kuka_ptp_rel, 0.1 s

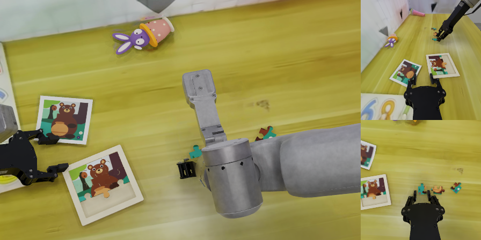R joints 70 24 -108 -98 128 2 -64, 416 -38 22, 42 4 -90, 8 -100 0, 36. L joints -38 37 49 -44 -24 -16 -68, 475 203 20, 17 -81 -57, -98 -20 -1, 46. Camera 120 54 886, 40 -8 -91, -19 -98 0

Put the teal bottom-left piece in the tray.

R: PTP_REL {A1 -0.09, A2 0.00, A3 -0.11, A4 0.08, A5 -0.14, A6 -0.05, A7 0.11}
R: GRIP(35.9)
L: GRIP(44.9)
